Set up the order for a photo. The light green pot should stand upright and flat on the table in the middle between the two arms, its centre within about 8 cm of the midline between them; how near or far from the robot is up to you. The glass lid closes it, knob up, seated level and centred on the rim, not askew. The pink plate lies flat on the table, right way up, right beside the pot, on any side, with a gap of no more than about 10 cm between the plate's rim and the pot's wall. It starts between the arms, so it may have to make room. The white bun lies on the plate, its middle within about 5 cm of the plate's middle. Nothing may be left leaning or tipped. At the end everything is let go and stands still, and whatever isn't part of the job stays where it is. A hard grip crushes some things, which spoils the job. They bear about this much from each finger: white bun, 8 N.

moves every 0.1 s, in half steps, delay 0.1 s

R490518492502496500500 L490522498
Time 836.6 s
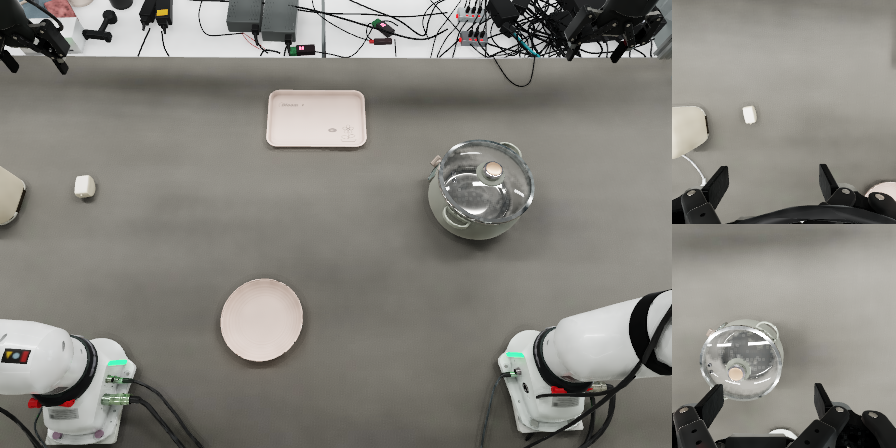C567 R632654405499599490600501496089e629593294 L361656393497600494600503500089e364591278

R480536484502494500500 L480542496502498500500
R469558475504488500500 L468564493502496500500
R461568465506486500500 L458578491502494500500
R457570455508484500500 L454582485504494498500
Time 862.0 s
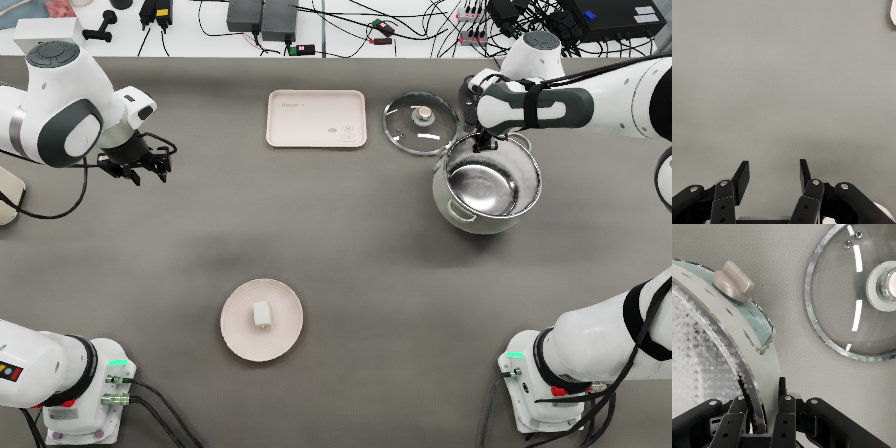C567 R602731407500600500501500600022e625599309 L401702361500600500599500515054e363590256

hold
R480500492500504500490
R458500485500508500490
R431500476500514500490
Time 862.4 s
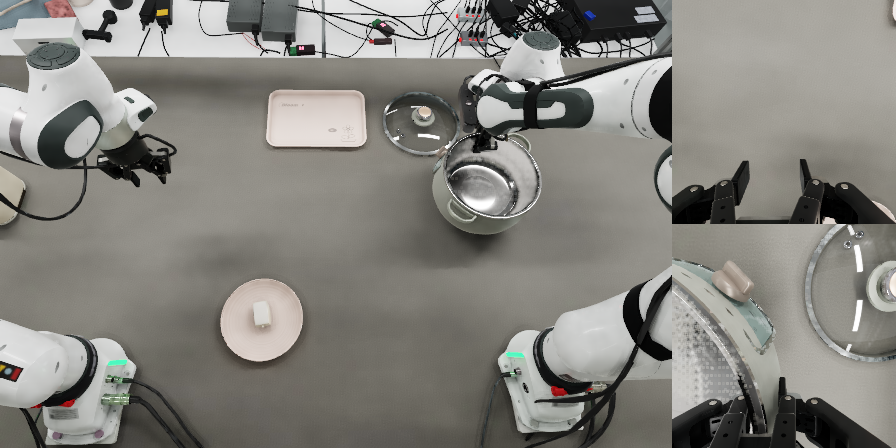C567 R601731406500600500501500600022e624599309 L401703360500600499599500515054e363590256

R409500470500518500490
R397500464500520500490
R397500462500520498490
R403500462500518498490
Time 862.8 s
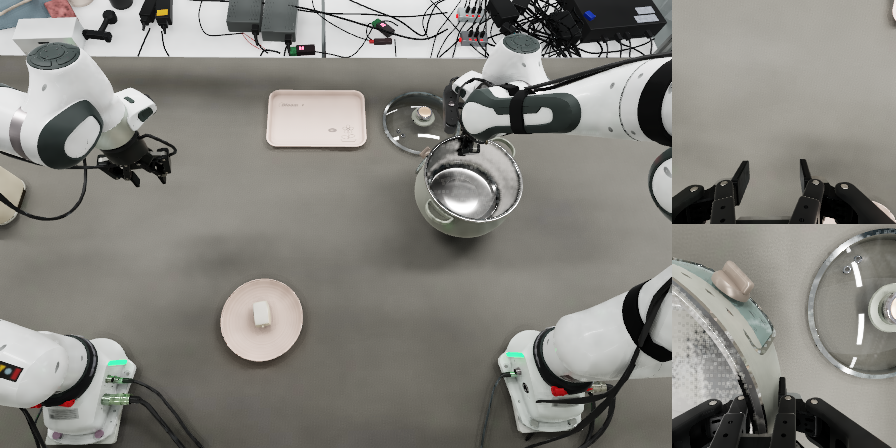C567 R589731403499600499509501600022e622599309 L401703360500600499599500515054e363590256

R409500462500518498490
R413502464500518498490
R415502466502518498490
R413502468502518498490
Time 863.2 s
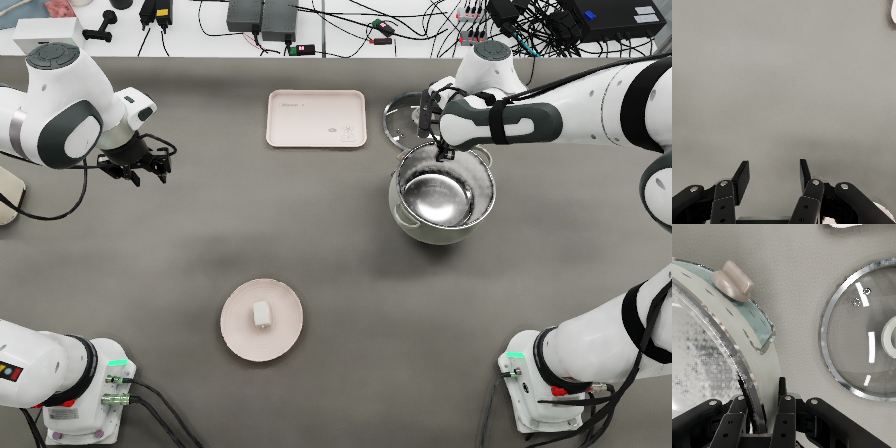C567 R574731398499600499517501599022e618599308 L401702361500600500599500515054e363590256

R411500470502518496490
R409500472502518496490
R409498474502518496490
R409500476502518496490
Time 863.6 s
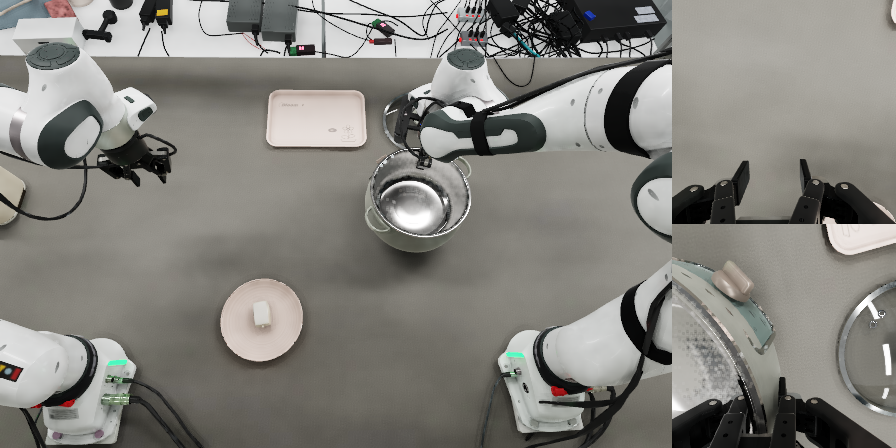C567 R561731392498600499525501597022e614600307 L401702361500600500599500515054e363590256

R411500476502518496490
R411500476502518496490
R411498474500518496490
R411498474500518496490
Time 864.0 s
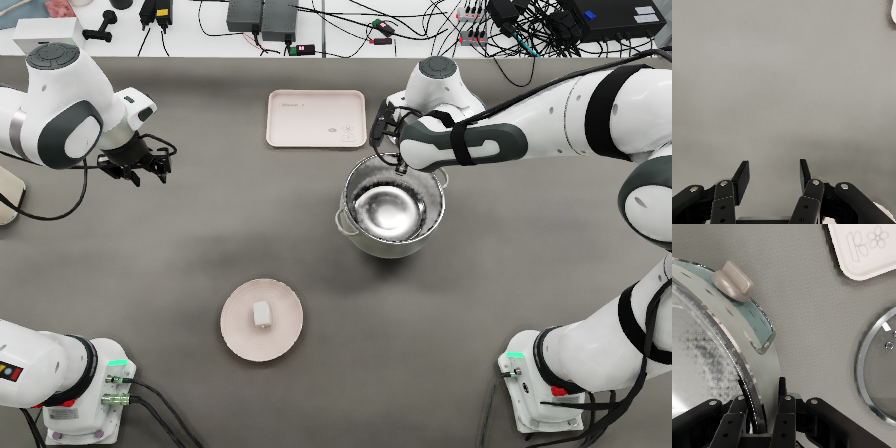C567 R547731388498600499534501594022e610601308 L401702361500600500599500515054e363590256

R409496474500516496490
R407498476502516496490
R407498476502518496490
R405500474502518496490
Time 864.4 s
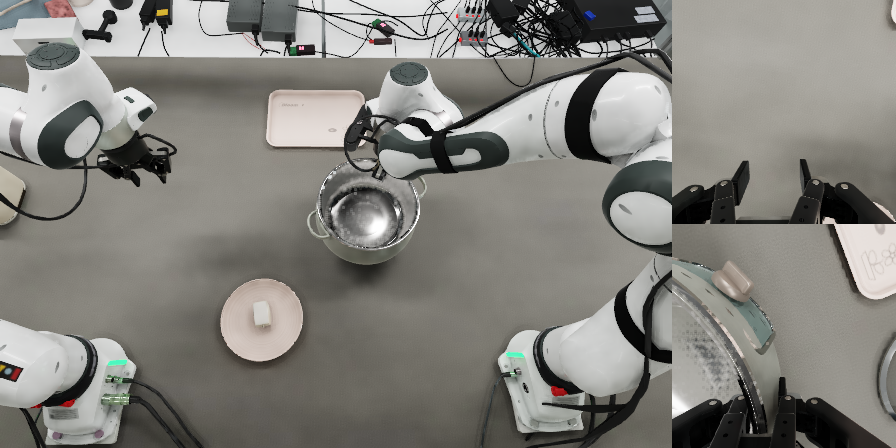C567 R534731383499600499541502591022e605603309 L401702361500600500599500515054e363590256

R405502474502520498490
R414520480502516498490
R424536484504514498490
R452550495504508498490
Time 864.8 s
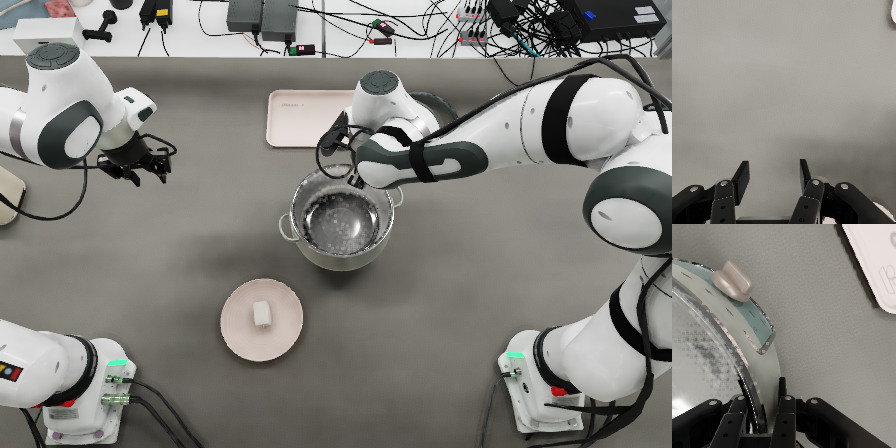C567 R521732378499600498549502587022e600606311 L401702361500600500599500515054e363590256

R472558503504506498490
R486556512
R492548516
R490528516506502500490
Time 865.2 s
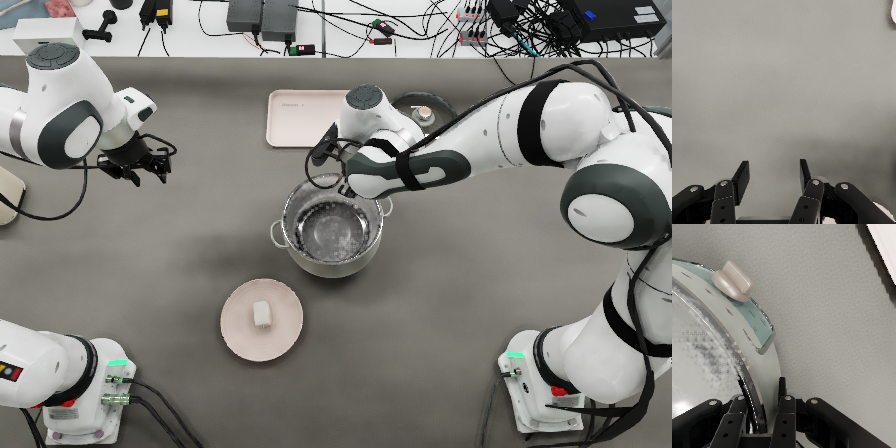C567 R518741376501600497551502586022e596610314 L401702361500600500599500515054e363590256

R486512512506500502490
R484500508506500502490
R486502508506500502490
R486502508506500502527
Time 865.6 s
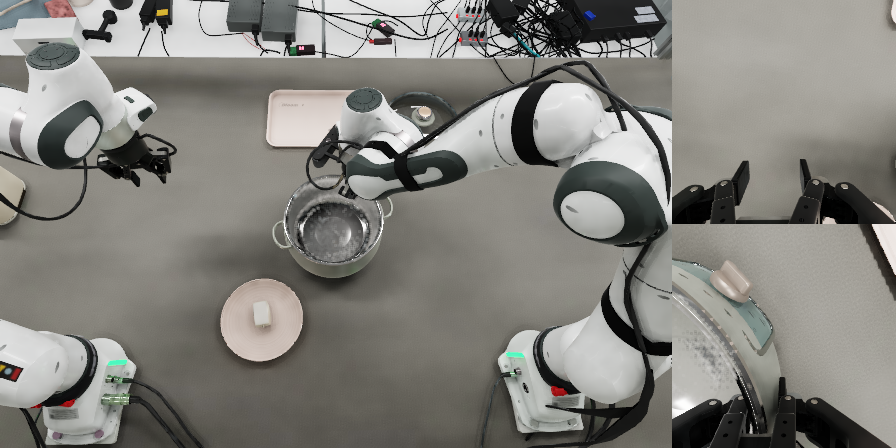C567 R518743377501600497551502586022e595612315 L401702361500600500599500515054e363590256

R486504508506500502527
R486504506506500502527
R494510500504502500518
R510524488500502496505
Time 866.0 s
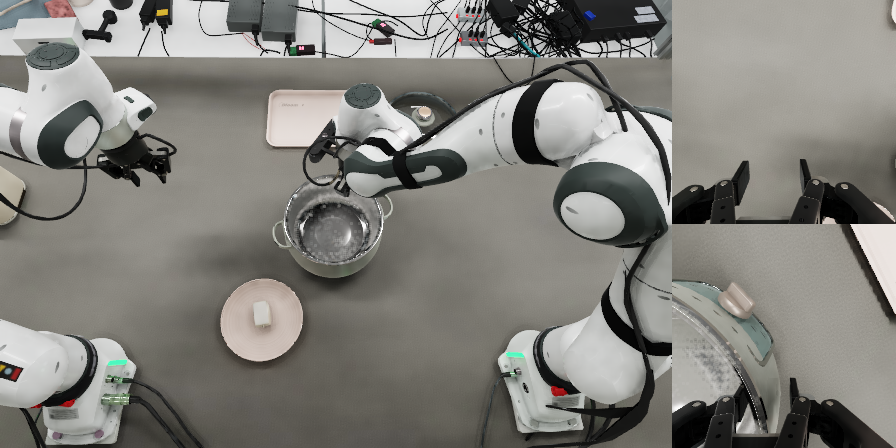C567 R514740379498600500551501586046e595611315 L401702361500600500599500515054e363590256

R518534482
R520512484
R516484488
R510438496
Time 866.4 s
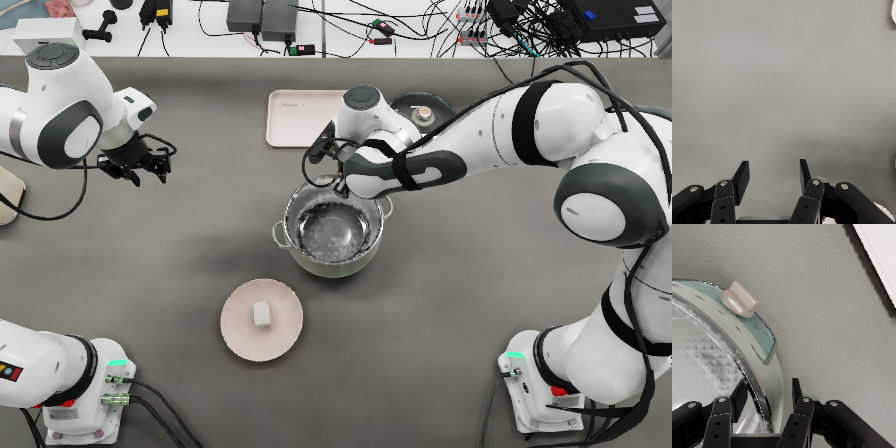C567 R515741378499600499552501586048e595611314 L401702361500600500599500515054e363590256

R510396496
R516372504
R520364508
R535398525
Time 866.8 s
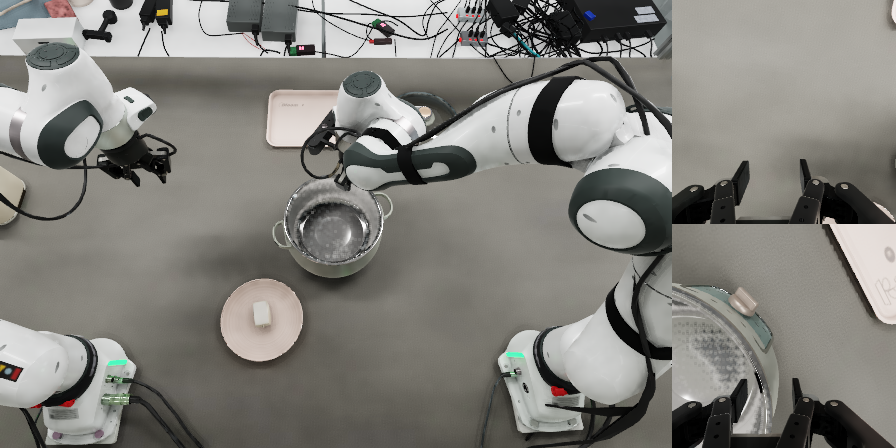C567 R516728379501600502552498586048e598607311 L401702361500600500599500515054e363590256

R547436541494498502500
R557476555492496504500
R561498563492496504500
R560508567490496504500
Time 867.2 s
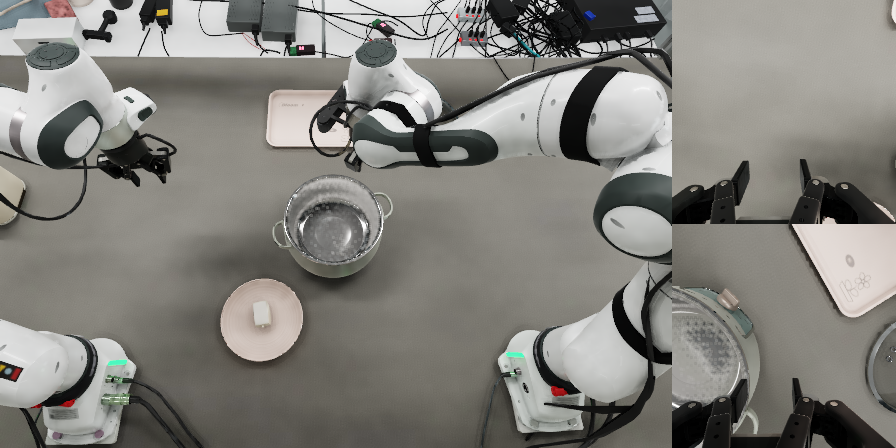C567 R523717386502600504553496585048e602603308 L401702361500600500599500515054e363590256

R554510567492496504500
R548514569492496504530
R546516569492496504530
R544520571490496504530
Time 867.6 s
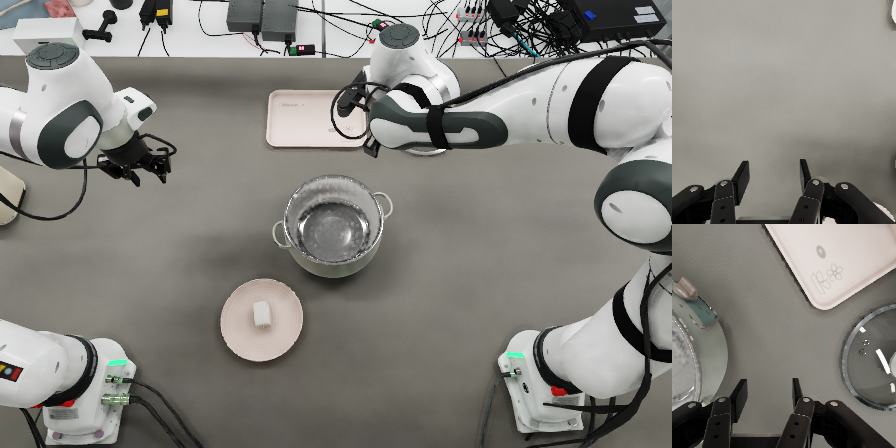C567 R533718397502600504553496585055e605604311 L401702361500600500599500515054e363590256

R546522573490496504517
R546524573490496506500
R546526575492496506500
R546528573492496506500
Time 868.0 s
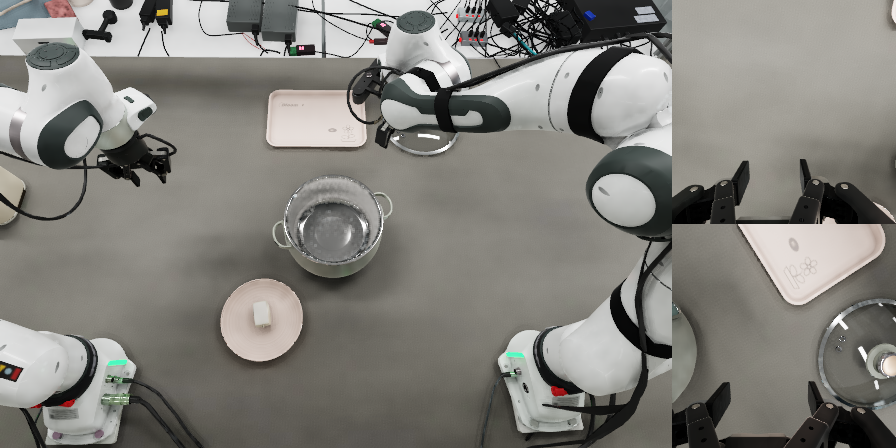C567 R542720408503600503553496585079e606607315 L401702361500600500599500515054e363590256

R544526573492496506500
R544526573492496506500
R544526575492496506500
R546526575492496506500
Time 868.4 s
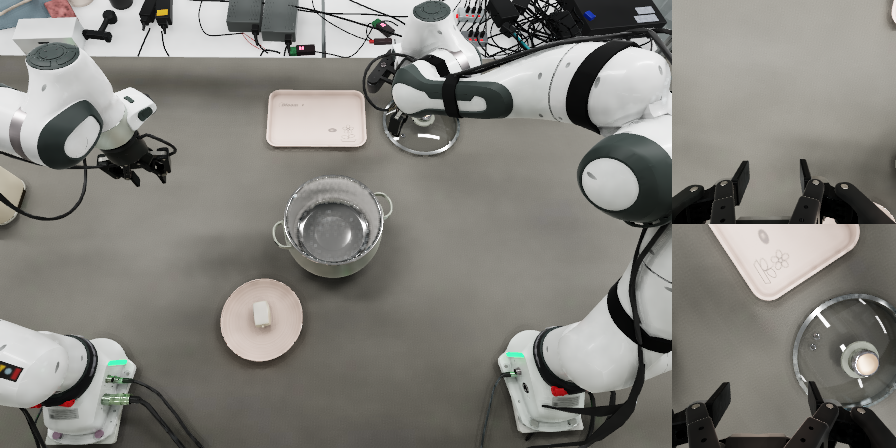C567 R551722418503600503553496585079e608611321 L401702361500600500599500515054e363590256

R546528575492494506500
R546528575492494506500
R546528577492496506500
R546530577494496506500
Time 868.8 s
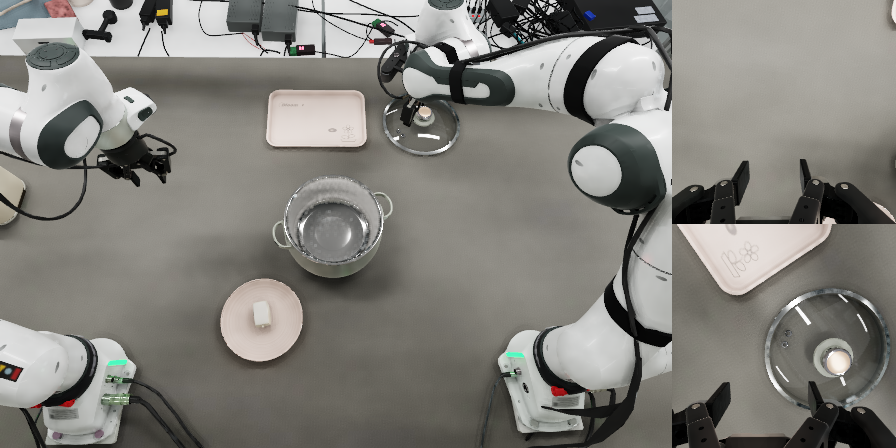C567 R560725429503600503553496585079e609615327 L401702361500600500599500515054e363590256

R546530579494496506500
R544534577494496506500
R544538577494494506500
R529532555494494508500
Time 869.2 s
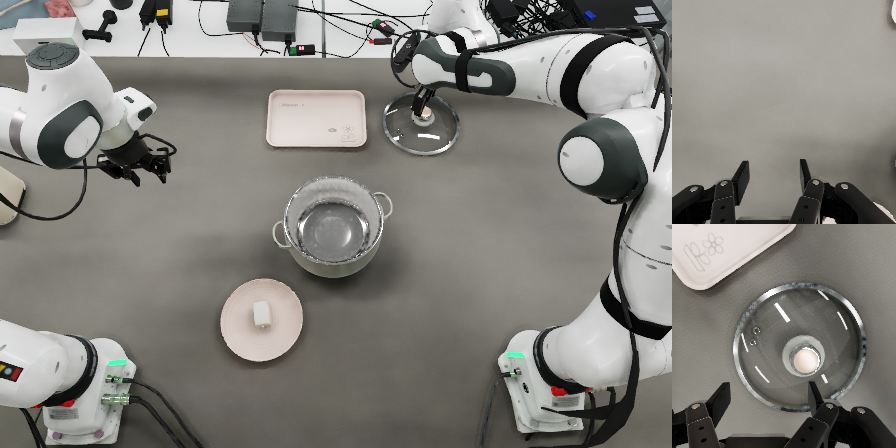C567 R569728440503600503553496585079e610622333 L401702361500600500599500515054e363590256

R521540547494494508500
R515546538494496506500
R513546532494496506500
R507538524494496506500
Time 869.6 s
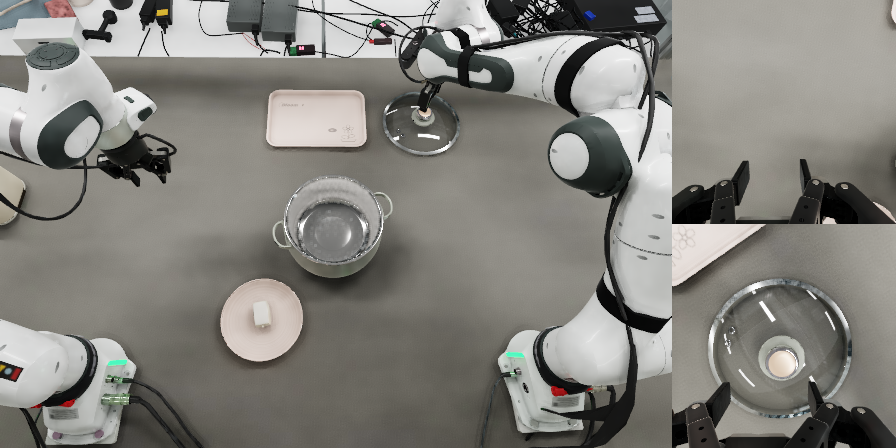C567 R573733446503600502553496585079e611628337 L401702361500600500599500515054e363590256

R504538516494494506500
R500536510494494506500
R498534506494494506500
R498532506496496506500
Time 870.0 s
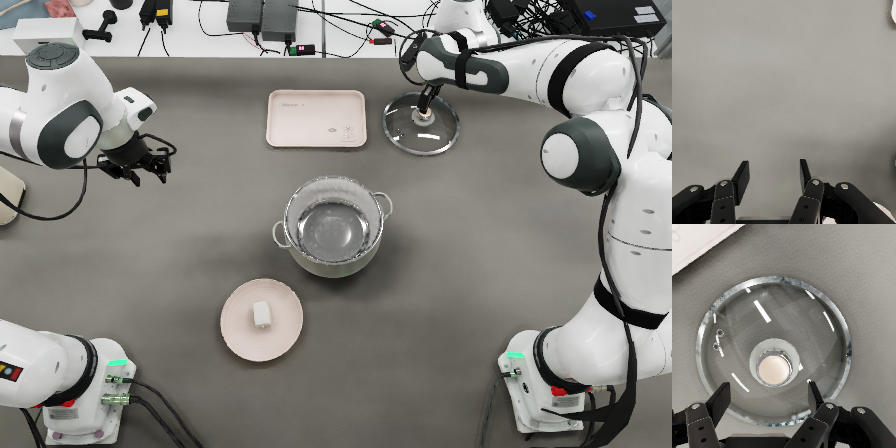C567 R574738448503600502553497585079e611632340 L401702361500600500599500515054e363590256

R498530506496496506500
R498530506496496506500
R498530508498496506500
R498530510498496506500
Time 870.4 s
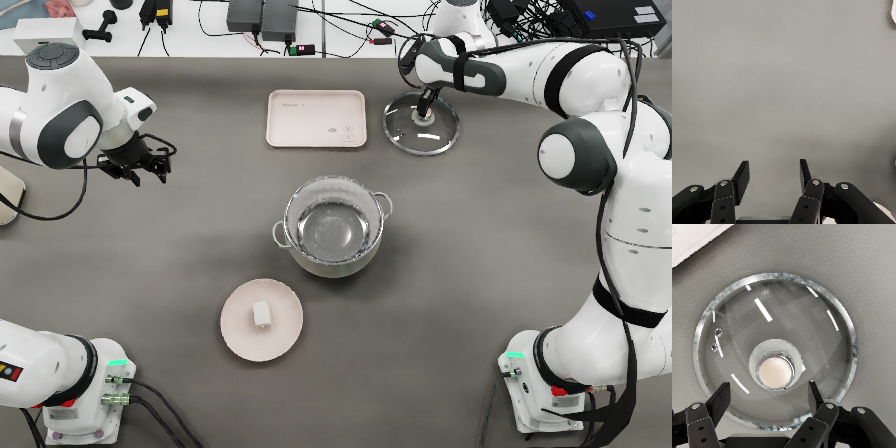C567 R574741448503600500553498585079e611633341 L401702361500600500599500515054e363590256

R498526510498496506500
R498520510500496506500
R498514512500496506500
R498512510500496506500
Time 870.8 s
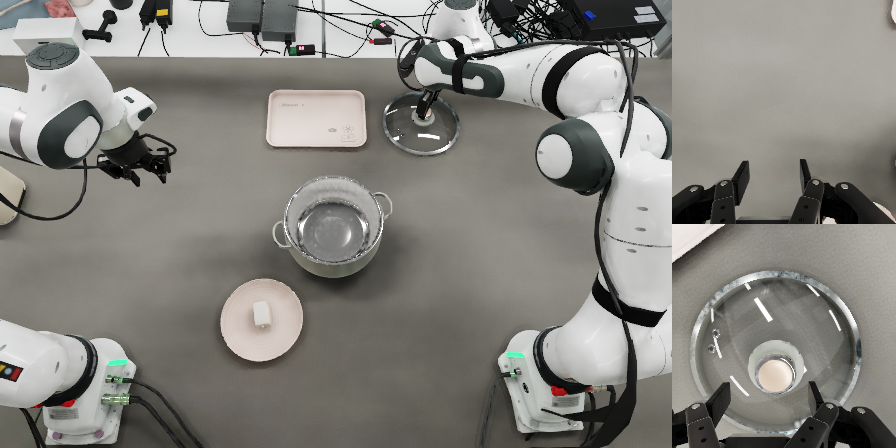C567 R574743448503600500553498585079e611634341 L401702361500600500599500515054e363590256

R498512508498496506500
R498512508498496506500
R498510508498496506500
R498508506498498506500
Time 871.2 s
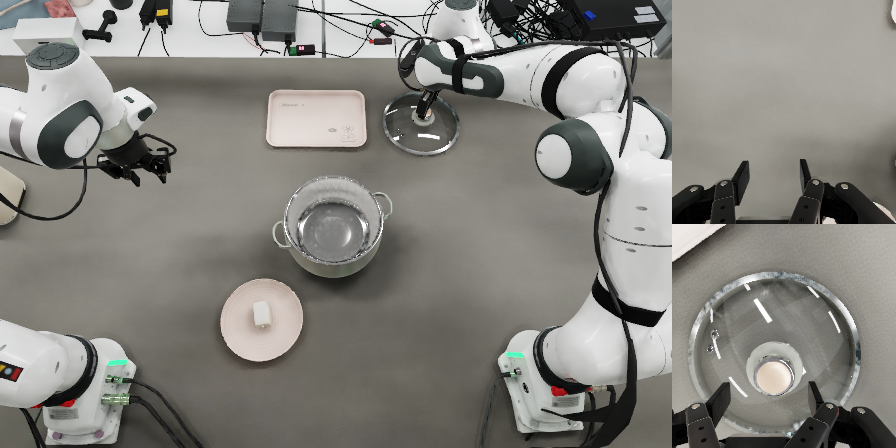C567 R574743448502600500552499585079e611635341 L401702361500600500599500515054e363590256

R498504504
hold
R496498498
R496498496
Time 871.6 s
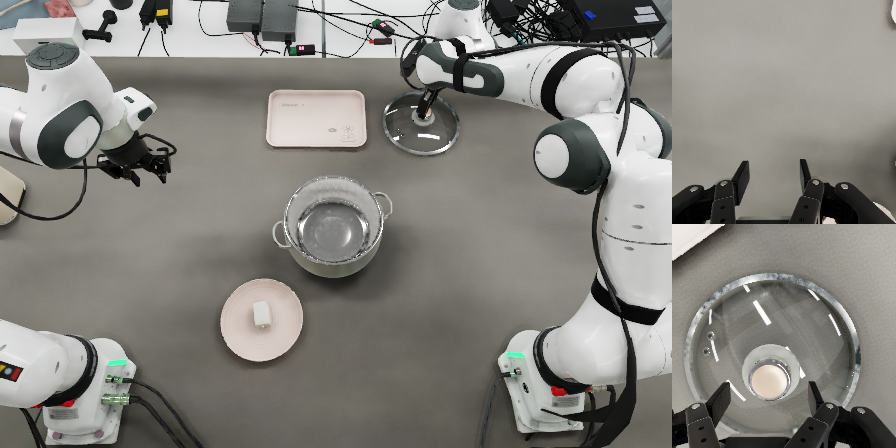C567 R575744450500600500552500586079e611637342 L401702361500600500599500515054e363590256

R496498496
R498498496
R498498496
R500498496
R500498496
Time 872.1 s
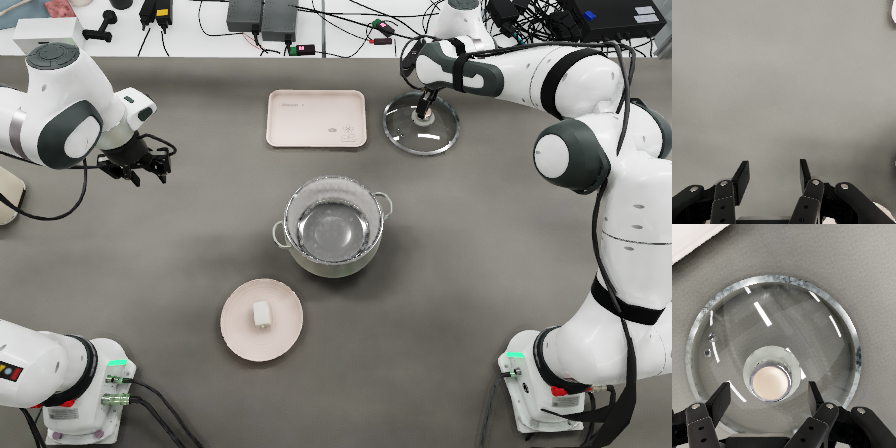C567 R574744449500600500551500586079e611637342 L401703361500600500599500515054e363590256

R502498496
R502498496
R500510496
R498522496
R496534496
R494546496
R494538500
R494526504
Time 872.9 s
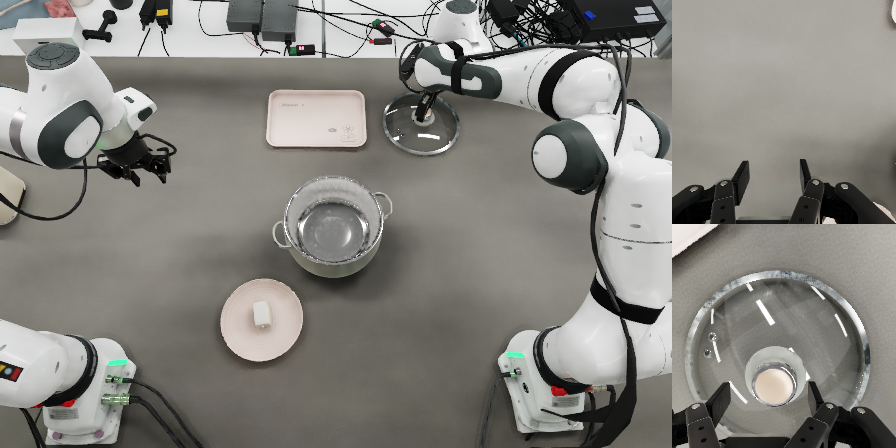C567 R574748448500600498551502586079e611638343 L401703361500600500599500515054e363590256

R496514508
R496504510
R496502510506500500460
R496502510506500500460
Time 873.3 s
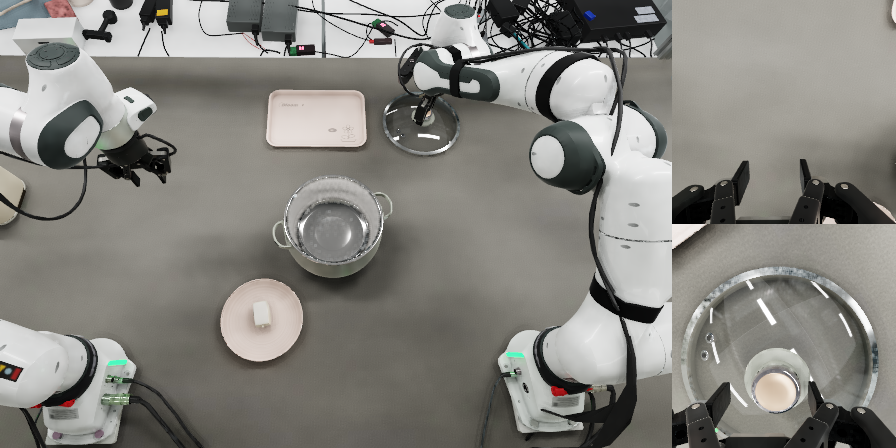C567 R574750448500600498551502586078e611639343 L401703361500600500599500515054e363590256

R498504506504500498460
R498504500502500498460
R500506498500500498460
R502506498500500498460
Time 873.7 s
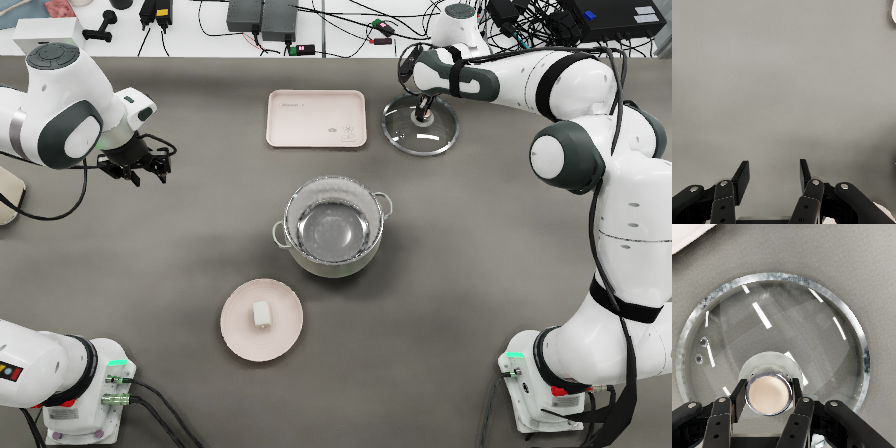C567 R573749449499600500551501586049e611639343 L401703361500600500599500515054e363590256

R502506496500500498460
R502506496
R502506496
R502506496
R502506496
R502482498
R502460498
R498422490
R494384484
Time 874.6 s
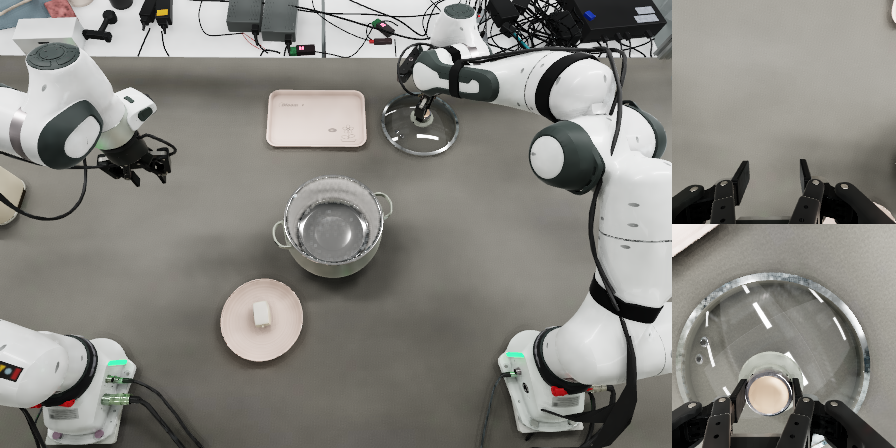C567 R572749449499600500551501586049e611638343 L401703361500600500599500515054e363590256

R487358470
R481344454
R474358435
R468380423
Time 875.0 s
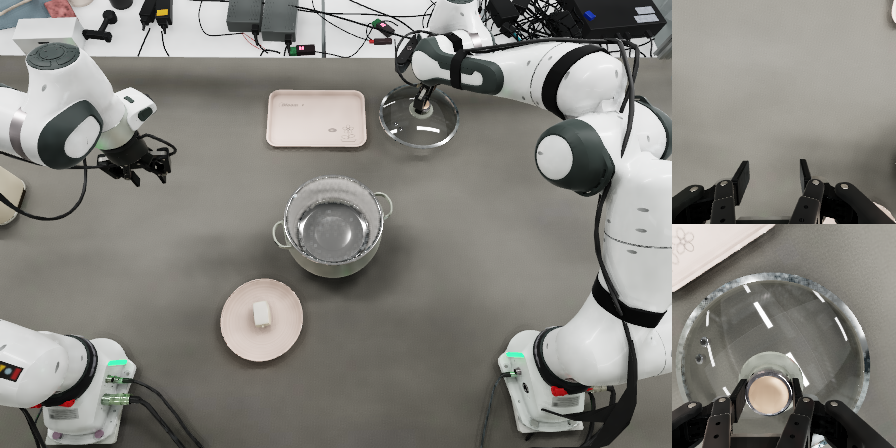C567 R569737447500600501550500586049e610632340 L401703361500600500599500515054e363590256

R466402413
R464416411
R464420411
R464420413
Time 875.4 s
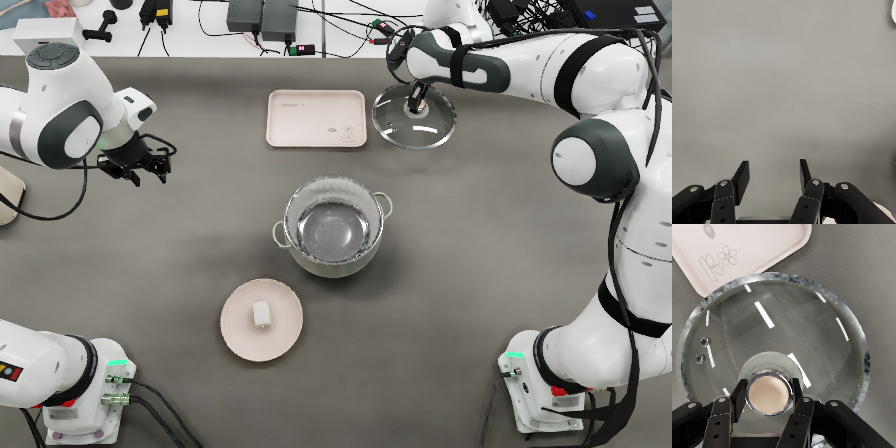C567 R562727437500600500550500587049e609622333 L401703361500600500599500515054e363590256

R464418415
R462416417
R462418417
R460420417
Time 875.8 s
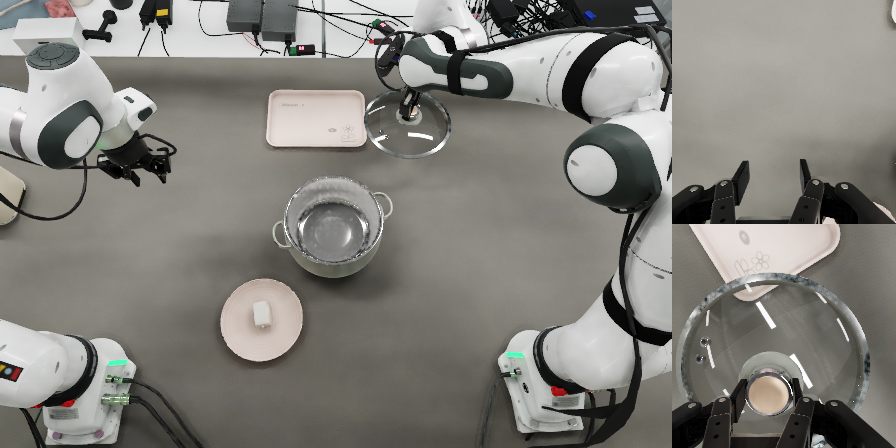C567 R555721427501600499550500587049e608615326 L401703361500600500599500515054e363590256

R458424415
R458428415
R456432413
R456434413
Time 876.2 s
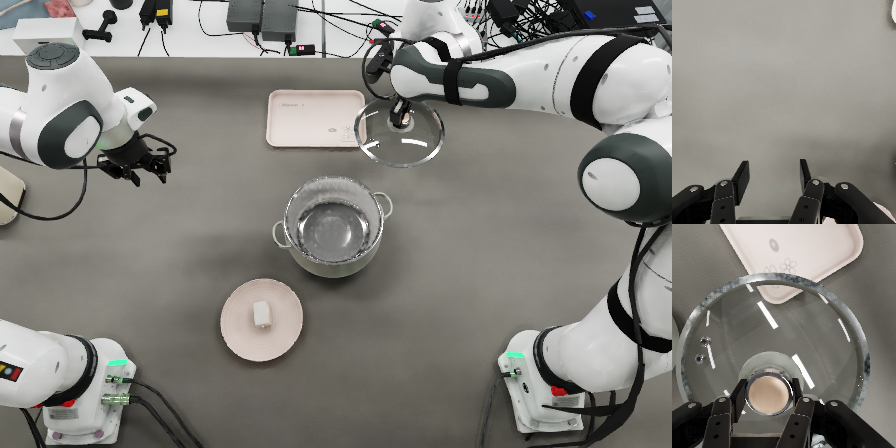C567 R547715416502600499550500587049e607610319 L401703361500600500599500515054e363590256

R456438413
R454442415
R454446415
R454448415
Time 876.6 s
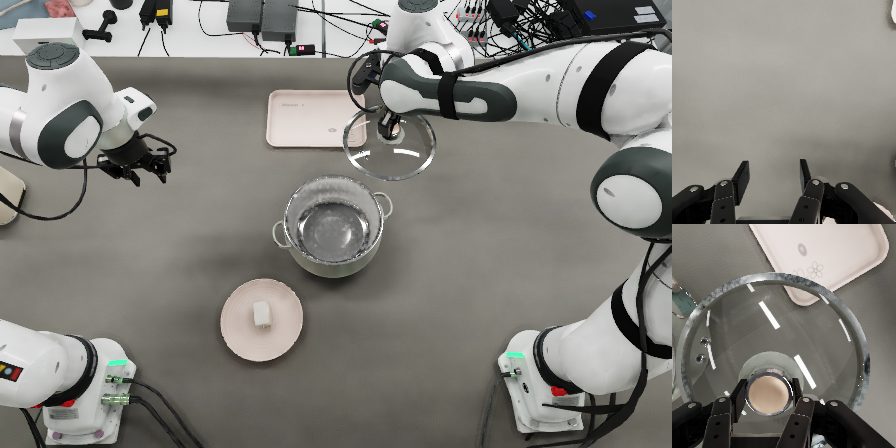C567 R539712404502600499550500587049e606605313 L401703361500600500599500515054e363590256

R452450417502504504490
R452450417502504504490
R452450417502504504490
R452450417502504506490
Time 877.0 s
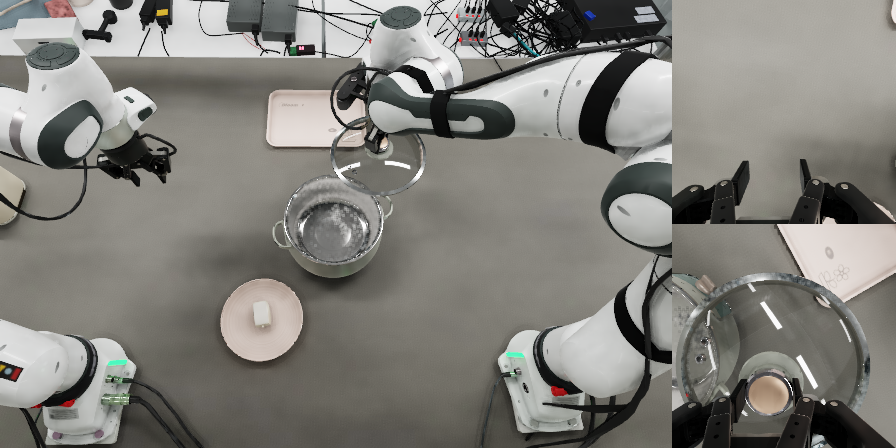C567 R531710392502600499550500587049e605603308 L401703361500600500599500515054e363590256

R452450419502504506490
R454450419502504506490
R454450419502504504490
R452450419502504504490
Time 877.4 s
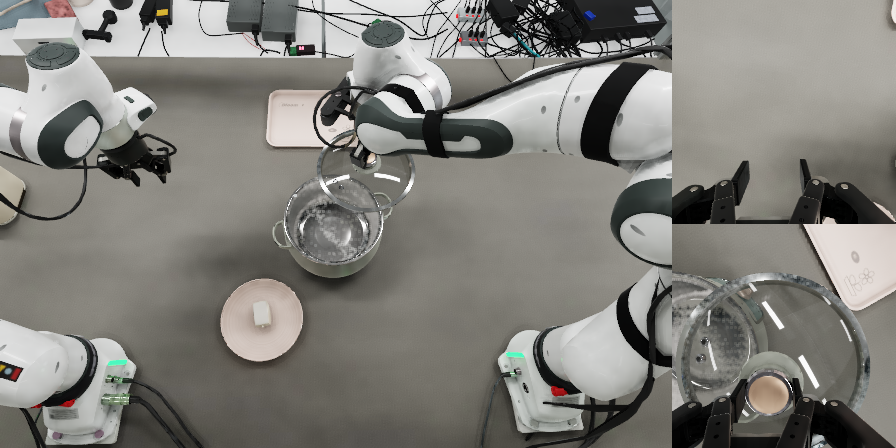C567 R523708380502600499550500587049e604601304 L401703361500600500599500515054e363590256

R452450419502504504490
R452450419502504504490
R454450421502504504490
R454450421
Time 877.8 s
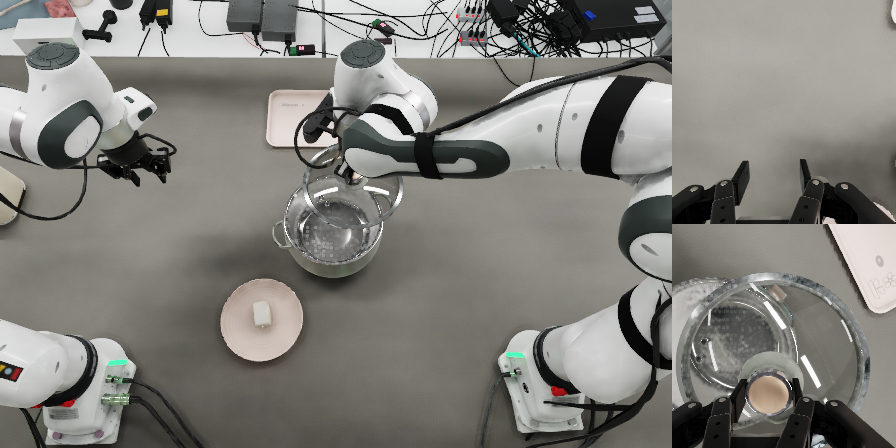C567 R514707368502600499550500587049e603599300 L401703361500600500599500515054e363590256

R471454445
R475458449
R481460456
R481462458
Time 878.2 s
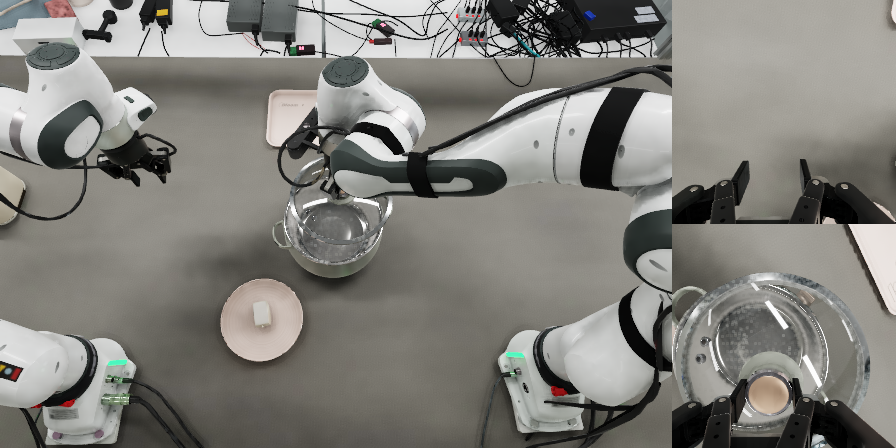C567 R507706359502600499550500587049e601599297 L401703361500600500599500515054e363590256

R485462466
R491472476
R496478486
R500484492
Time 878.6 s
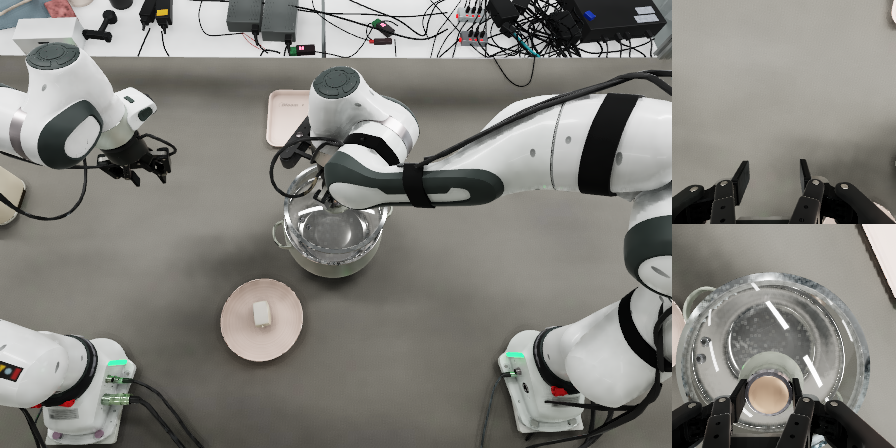C567 R505706354502600499550500587049e601599297 L401703361500600500599500515054e363590256

R500486496
R498488496
R494488498
R492488498
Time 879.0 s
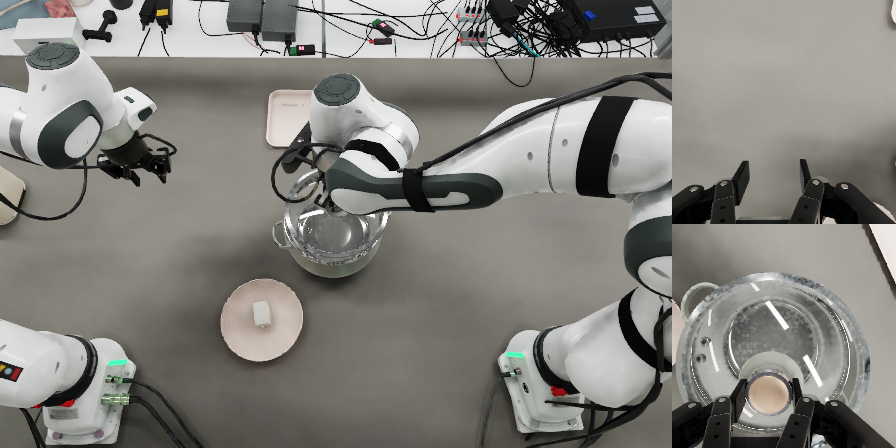C567 R505709353502600499550500586049e601599297 L401703361500600500599500515054e363590256

R492486500
R492482502
R492478504
R492474506
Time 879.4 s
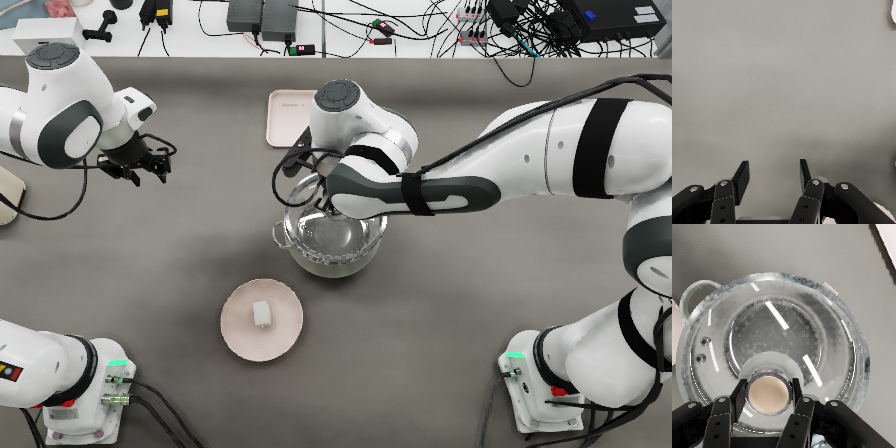C567 R505711352502600499550500586049e600599297 L401703361500600500599500515054e363590256

R492472506
R494472506
R496474504
R500478502
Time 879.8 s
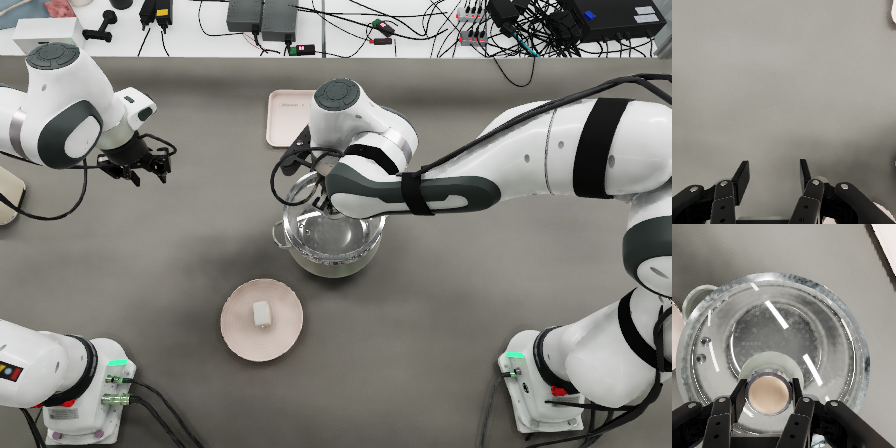C567 R504710352500600499551500586049e600599296 L401703361500600500599500515054e363590256

R506486500
R508494498
R508500498
R508504498
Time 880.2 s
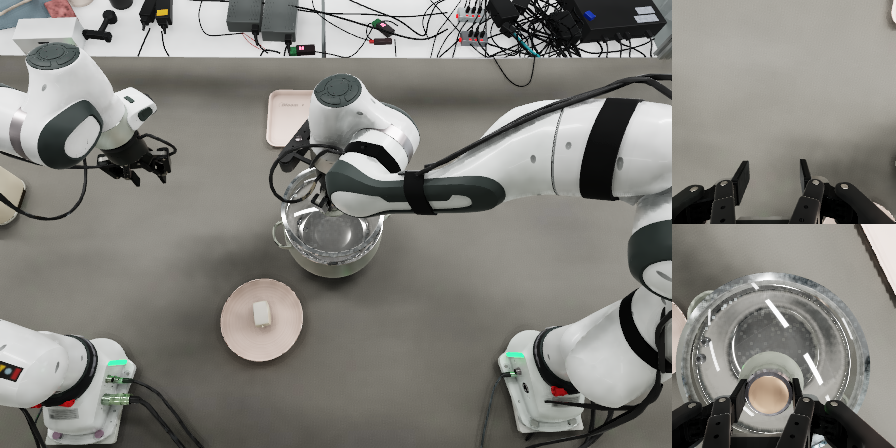C567 R503707353500600501551500586049e601598296 L401703361500600500599500515054e363590256

R506504500
R504504500
hold
hold
